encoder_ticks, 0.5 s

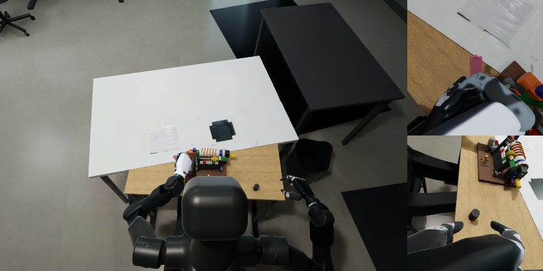R joints 9 -44 -37 -38 -3 20 52, 296 -346 193, 24 70 -67, 96 -5 29, 39, tips -22 102 165, -24 160 181, -27 98 112, -47 103 114, -64 103 107. L joints -35 28 -38 -29 99 -15 -61, 462 152 104, 34 34 -87, 72 -69 1, 29, tips 48 108 158, 49 162 162, 42 111 103, 62 113 95, 77 117 89. Camera -90 27 1272, 52 -1 -85, -1 -100 0
2155,1543,1629,1613,2011,2278,2642,39,-22,102,165,-24,160,181,-27,98,112,-47,103,114,-64,103,107,1655,2368,1618,1718,3176,1878,1349,29,48,108,158,49,162,162,42,111,103,62,113,95,77,117,89

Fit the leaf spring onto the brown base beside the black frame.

2155,1543,1629,1613,2011,2278,2642,44,-22,103,165,-24,159,181,-27,98,112,-47,103,114,-64,103,107,1583,2444,1479,1683,3090,1914,1506,0,48,108,158,49,162,162,42,111,103,62,113,95,77,117,89
